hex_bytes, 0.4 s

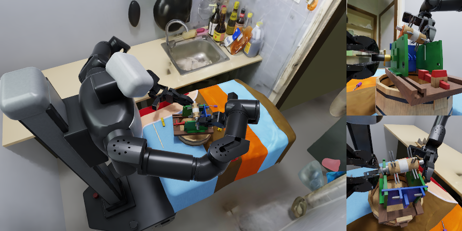R 129 943 608, -65 69 32, 73 68 1, 14. L 108 1005 788, 90 0 -44, 0 100 -1, 18. Camera 1146, 0 82 57, 100 0 0

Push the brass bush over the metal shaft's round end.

7F282E831800800800FFF800800800800800800FFF
